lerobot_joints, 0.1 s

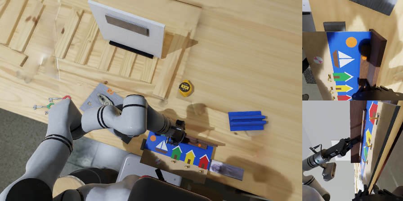R joints -52 122 -124 -49 -44 -83 93, 89 -7 25, 73 68 -2, 0 -3 -100, 20. L joints -43 -112 114 107 126 89 -341, 246 -48 60, 4 -50 -87, 100 2 4, 8. Camera 173 51 794, 21 7 -97, 32 -95 0
{"right_j1.pos": -52.2, "right_j2.pos": 122.1, "right_j3.pos": -123.8, "right_j4.pos": -49.3, "right_j5.pos": -44.2, "right_j6.pos": -83.4, "right_j7.pos": 92.8, "right_grip.pos": 31, "left_j1.pos": -43.5, "left_j2.pos": -112.1, "left_j3.pos": 113.8, "left_j4.pos": 107.4, "left_j5.pos": 126.4, "left_j6.pos": 89.1, "left_j7.pos": -340.6, "left_grip.pos": 12}

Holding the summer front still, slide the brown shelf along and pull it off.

{"right_j1.pos": -50.7, "right_j2.pos": 124.1, "right_j3.pos": -123.6, "right_j4.pos": -47.0, "right_j5.pos": -43.9, "right_j6.pos": -83.9, "right_j7.pos": 92.0, "right_grip.pos": 31, "left_j1.pos": -43.5, "left_j2.pos": -112.1, "left_j3.pos": 113.8, "left_j4.pos": 107.4, "left_j5.pos": 126.4, "left_j6.pos": 89.1, "left_j7.pos": -340.6, "left_grip.pos": 0}
